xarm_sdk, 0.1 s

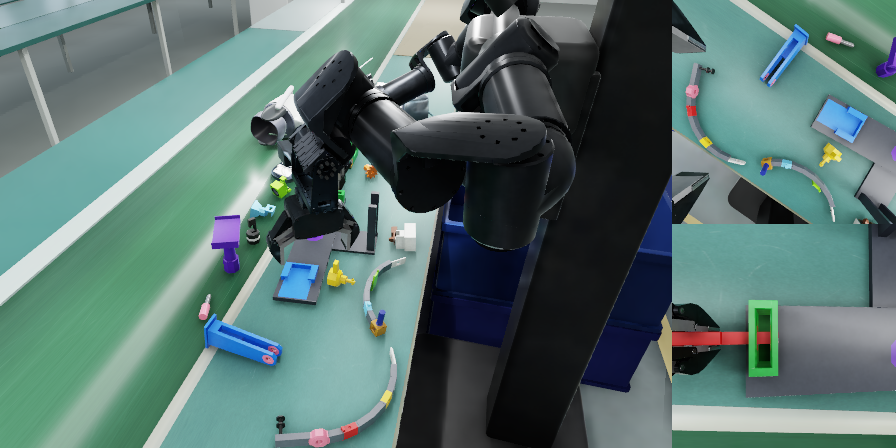R 389 -259 23, -2 19 -98, 99 10 0, 12. L 259 370 263, 6 -9 -99, -82 -58 0, 107. Camera 52 989 788, 21 -79 -57, -97 -26 0
right.set_servo_cartesian([388.9, -258.5, 23.2, -180.0, -11.0, 95.8])
right.set_gripper_position(96)
left.set_servo_cartesian([259.0, 370.0, 262.7, -179.9, -6.0, -54.8])
left.set_gripper_position(850)

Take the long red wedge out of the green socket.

right.set_servo_cartesian([389.5, -267.3, 23.1, -180.0, -10.9, 95.5])
right.set_gripper_position(0)
left.set_servo_cartesian([259.0, 369.9, 262.8, -179.9, -6.0, -54.8])
